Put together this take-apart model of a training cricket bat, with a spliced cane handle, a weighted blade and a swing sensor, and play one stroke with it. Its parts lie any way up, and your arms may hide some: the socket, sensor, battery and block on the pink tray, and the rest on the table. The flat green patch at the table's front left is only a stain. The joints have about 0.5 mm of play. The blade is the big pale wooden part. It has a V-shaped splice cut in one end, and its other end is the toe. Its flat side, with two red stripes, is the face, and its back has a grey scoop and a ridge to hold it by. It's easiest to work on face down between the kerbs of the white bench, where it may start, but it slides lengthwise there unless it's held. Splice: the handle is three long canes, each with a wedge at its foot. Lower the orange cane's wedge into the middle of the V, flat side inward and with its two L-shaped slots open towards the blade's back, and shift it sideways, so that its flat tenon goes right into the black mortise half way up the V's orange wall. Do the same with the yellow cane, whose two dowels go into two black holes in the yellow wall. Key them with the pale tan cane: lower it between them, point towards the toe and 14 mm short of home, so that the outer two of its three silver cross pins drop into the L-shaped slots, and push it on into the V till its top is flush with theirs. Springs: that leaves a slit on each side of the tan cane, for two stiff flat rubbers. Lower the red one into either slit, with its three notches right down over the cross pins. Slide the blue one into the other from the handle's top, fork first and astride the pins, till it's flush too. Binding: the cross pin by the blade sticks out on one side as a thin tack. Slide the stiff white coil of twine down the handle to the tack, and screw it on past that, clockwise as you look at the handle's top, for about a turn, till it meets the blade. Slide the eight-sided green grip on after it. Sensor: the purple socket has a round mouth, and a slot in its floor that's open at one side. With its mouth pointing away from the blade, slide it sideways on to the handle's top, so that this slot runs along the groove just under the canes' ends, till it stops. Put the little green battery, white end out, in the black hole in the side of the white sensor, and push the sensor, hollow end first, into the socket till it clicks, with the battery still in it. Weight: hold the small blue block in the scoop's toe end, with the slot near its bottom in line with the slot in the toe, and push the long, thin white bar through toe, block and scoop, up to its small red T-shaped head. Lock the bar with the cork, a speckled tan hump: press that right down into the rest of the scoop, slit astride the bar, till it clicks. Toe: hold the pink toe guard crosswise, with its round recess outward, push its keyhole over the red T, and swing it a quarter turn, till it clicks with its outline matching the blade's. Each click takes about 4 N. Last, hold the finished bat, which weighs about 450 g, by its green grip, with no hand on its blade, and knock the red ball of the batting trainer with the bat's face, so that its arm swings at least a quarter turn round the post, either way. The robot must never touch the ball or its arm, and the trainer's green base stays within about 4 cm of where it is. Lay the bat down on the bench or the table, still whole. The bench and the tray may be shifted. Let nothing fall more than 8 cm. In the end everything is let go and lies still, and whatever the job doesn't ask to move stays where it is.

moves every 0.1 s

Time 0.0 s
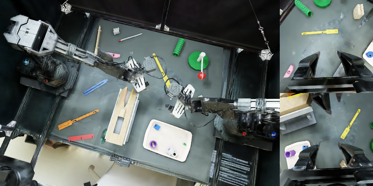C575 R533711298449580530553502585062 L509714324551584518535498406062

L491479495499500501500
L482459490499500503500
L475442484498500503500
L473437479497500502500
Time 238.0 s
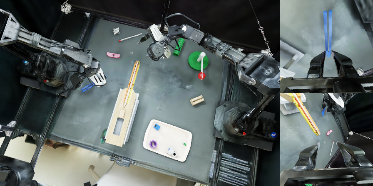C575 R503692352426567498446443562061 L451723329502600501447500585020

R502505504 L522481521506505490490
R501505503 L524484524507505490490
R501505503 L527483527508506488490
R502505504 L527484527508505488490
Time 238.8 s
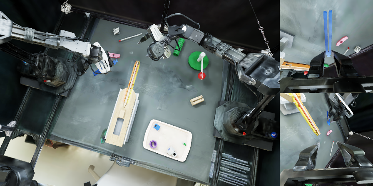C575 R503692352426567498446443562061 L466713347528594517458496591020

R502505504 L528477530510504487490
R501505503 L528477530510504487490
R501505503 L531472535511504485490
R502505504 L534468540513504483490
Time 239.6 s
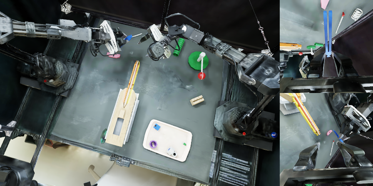C575 R503692352426567498446443562061 L487695371561571535462487592020

R502505504 L529476527505502485490
R501505503 L531478525502503483490
R501505503 L533479525500503481490
R502505504 L525483520499502485490
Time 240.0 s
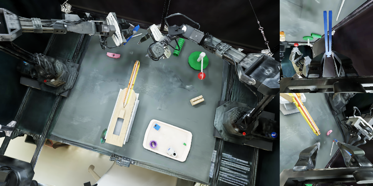C575 R503692352426567498446443562061 L496689380574557535463493592020

R502505504 L524487516495502485490
R501505503 L526490514492503483490
R501505503 L527494513488504482490
R502505504 L524496511486505483490
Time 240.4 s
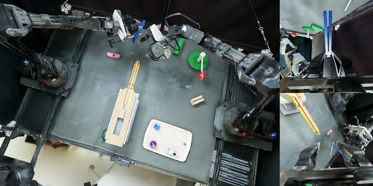C575 R503692352426567498446443562061 L504688384585546526465512593020

R502505504 L521499507485505485490
R501505503 L518501505484505487490
R501505503 L515503503482504488490
R502505504 L513503502481504488490
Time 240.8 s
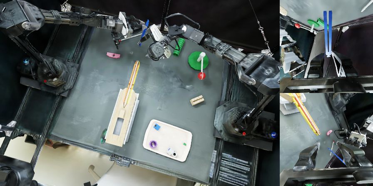C575 R503692352426567498446443562061 L509691385591538513472536589020

R502505504 L511505502481504489490
R501505503 L510504501481504490490
R501505503 L508504501480503491490
R502505504 L506505501479503491490
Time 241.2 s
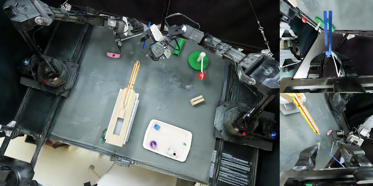C575 R503692352426567498446443562061 L512695384595531501479560577020

R502505504 L505504501479503492490
R501505503 L503504501479503492490
R501505503 L503503500479503493490
R502505504 L502503500479503493490
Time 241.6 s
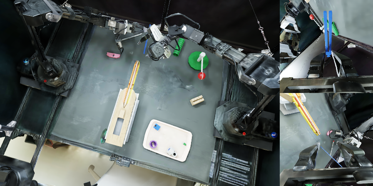C575 R503692352426567498446443562061 L512699383597524491486579559020

R502505504 L501504500479503493490
R501505503 L499504500479503494490
R501505503 L499503501478503494490
R502505504 L498503501478503494490
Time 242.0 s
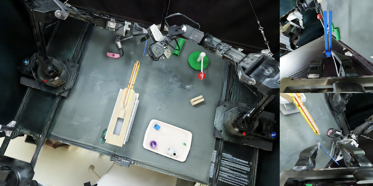C575 R503692352426567498446443562061 L511703382597516482492593536020

R502505504 L497503500480503495490
R501505503 L497501500481503496490
R501505503 L497500501483502496490
R502505504 L498500501485502496490
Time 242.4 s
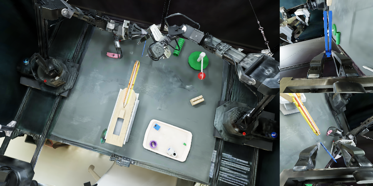C575 R503692352426567498446443562061 L510706381597509477495599515020

R502505504 L497499502486502496490
R501505503 L497499501486502496490
R501505503 L497498499490501497490
R502505504 L497497497493501497490
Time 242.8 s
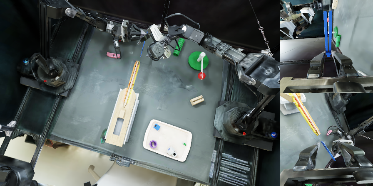C575 R503692352426567498446443562061 L509707380597503474498600502020

R502505504 L498496497495500498490
R501505503 L498497496497500499490
R501505503 L498496494
R502505504 L498495493
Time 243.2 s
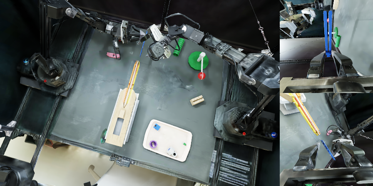C575 R503692352426567498446443562061 L508708379597503475497600499020

R502505504 L499494495
R501505503 L500492496
R501505503 L501491496
R502505504 L501491496
R502505504 L501491497
R501505503 L501491496
R501505503 L501491496
R502505504 L501491496
R502505504 L502491497
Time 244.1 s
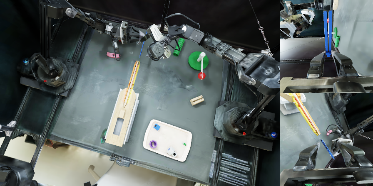C575 R503692352426567498446443562061 L508708379597503475497600499020

R501505503 L502491497
R501505503 L501492497
R502505504 L501493498
R502505504 L501492498
R501505503 L501493498
R501505503 L501493498
R502505504 L501493498
R502505504 L501493498
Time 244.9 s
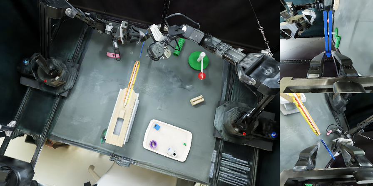C575 R503692352426567498446443562061 L508707379597502474498600499020

R501505503 L501494499
R501505503 L500497499
R502505504
R502505504
R501505503
R501505503
R502505504
R502505504
R501505503
R501505503
R502505504 L499501498
R502505504 L497502497
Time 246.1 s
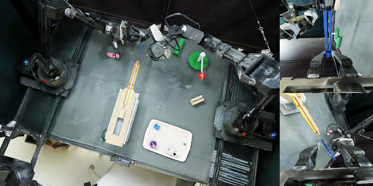C575 R503692352426567498446443562061 L508706378597501474498600499020

R501505503 L496502495
R501505503 L495502495500500499490
R502505504 L496502496
R502505504 L497502498
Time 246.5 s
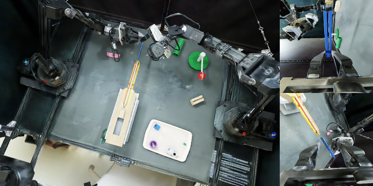C575 R503692352426567498446443562061 L506706377597500474499600498020

R501505503 L498502499
R501505503 L498502499
R502505504 L498502499
R502505504
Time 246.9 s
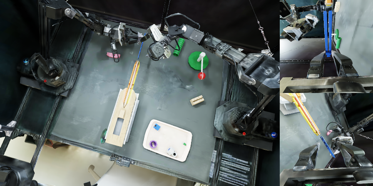C575 R503692352426567498446443562061 L506706376597500474499600498020

R501505503
R501505503
R502505504
R502505504
R501505503
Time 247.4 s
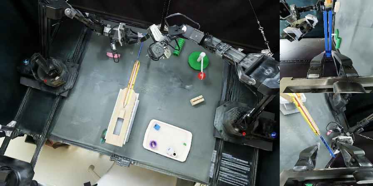C575 R503692352426567498446443562061 L506706376597500474499600498020

R501505503
R502505504
R502505504
R501505503
R501505503
R502505504
R502505504
R501505503
R501505503
R502505504
R502505504
R501505503
R501505503
R502505504
R502505504
R501505503
R501505503
R502505504
R502505504 L500501499
R501505503 L500501497
R501505503 L499501497
R502505504 L499501496
R502505504 L499502495
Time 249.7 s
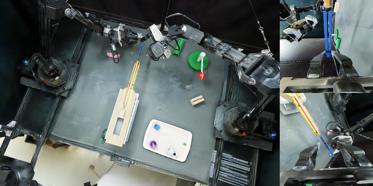C575 R503692352426567498446443562061 L505707375597500474499600499020

R501505503 L499501495
R501505503 L500501497
R502505504
R502505504
R501505503
R501505503
R502505504
R502505504
R501505503
R501505503
R502505504
R502505504
R501505503
R501505503
R502505504
R502505504
R501505503
R501505503
R502505504
R502505504
R501505503
R501505503
R502505504
R502505504
R501505503
R501505503
R502505504 L500499498
R502505504 L499500497500501499490
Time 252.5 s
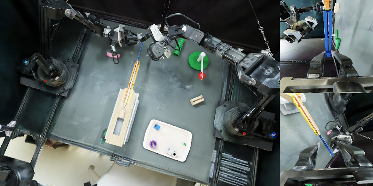C575 R503692352426567498446443562061 L505707374597500474499600498020

R501505503 L499499496
R501505503 L499499496
R502505504 L499499495
R502505504 L500498496
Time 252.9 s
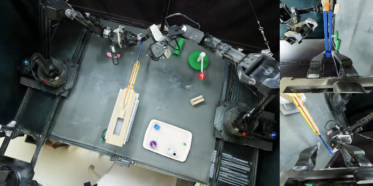C575 R503692352426567498446443562061 L505707373596500474500600498020

R501505503 L499498495
R501505503 L499497495
R502505504 L498497494
R502505504 L498495493
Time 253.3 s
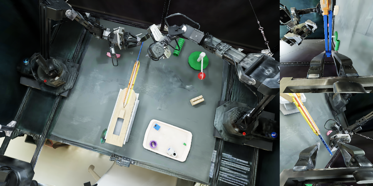C575 R503692352426567498446443562061 L505708371596500474499600498020

R501505503 L498494492
R501505503 L499494493
R502505504 L499494493
R502505504 L498493493
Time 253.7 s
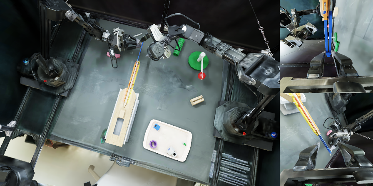C575 R503692352426567498446443562061 L504708368596501474499600498020

R501505503 L498493493
R501505503 L498493493
R502505504 L498494492
R502505504 L498494492
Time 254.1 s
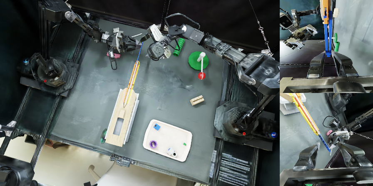C575 R503692352426567498446443562061 L503708366597500475499600498020

R501505503 L498494490
R501505503 L498494488
R502505504 L498494488
R502505504 L498494488
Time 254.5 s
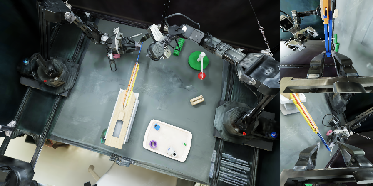C575 R503692352426567498446443562061 L502708364597500475499600498020

R501505503 L499495491
R501505503 L500495494
R502505504 L500495496
R502505504 L500495496
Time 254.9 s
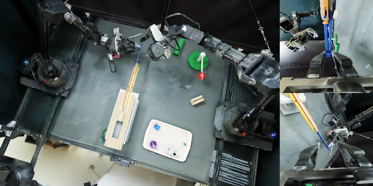C575 R503692352426567498446443562061 L502708363597500475499600498020

R501505503 L500495496
R501505503 L500496497
R502505504 L500496498
R502505504 L500496498
R501506503 L500496498
R501506503 L500497498
R502505504 L500497498
R502505504 L500498498
R502506503 L500498498
R501505503 L500498498
R501506503 L500498498
R502505504 L500498498
R502505504 L500498498
R501506503
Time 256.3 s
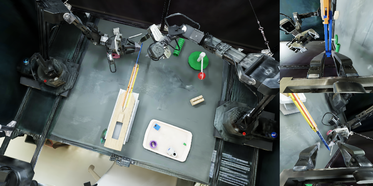C575 R503692352426567498446443562061 L502707362597499474500600499020

R501505503
R502505504
R502505504
R501506503
R501505503
R502505504
R502505504
R501506503 L500499501
R501505503
R502505504 L500498501501500499490
R502505504 L500497503
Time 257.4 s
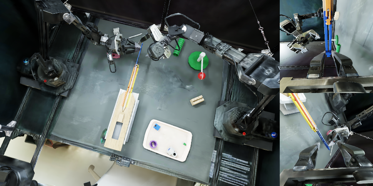C575 R503692352426567498446443562061 L502706361596499473501600499020

R501506503 L500496503
R501505503 L500496504
R502505504 L500498504
R502505504 L500500504
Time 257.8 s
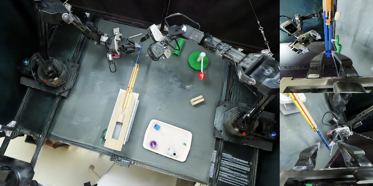C575 R503692352426567498446443562061 L502705361596499473501600500020

R501506503 L500501504
R501505503 L500501504
R502505504 L500500504
R502506504 L500500504
R501506503 L500500504
R501505503 L500500504
R502505504 L499500504
R502506504 L499500504
R501506503 L500500504
R501505503 L500500503
R502506504 L500500503
R502506504 L500500503
R501506503 L499500502
R501505503 L499500502
R502506504 L499500502
R502506504 L500500503
R501506503 L500500503
R501505503 L499500502
R502506504 L499500502
R502506504 L500500503
R501506503 L500500503
R501505503 L499500502
R502506504 L499500502
R502506504 L499500501501499500490
R501506503 L498500499
R501505503 L498500497
R502506504 L498500496
R502506504 L498501494
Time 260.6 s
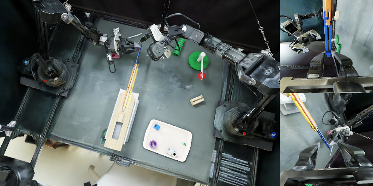C575 R503692352426567498446443562061 L502705361597499474501600500020

R501506503 L498501492
R501505503 L498500491
R502506504 L498500491501500500490
R502506504 L498500492
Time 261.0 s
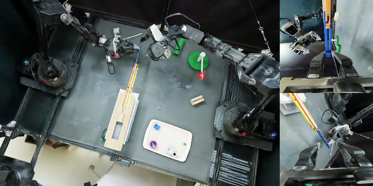C575 R503692352426567498446443562061 L501705359597500474501600501020

R501506503 L498500491
R501505503 L499500494
R502506504 L500501495
R502506504 L500501497
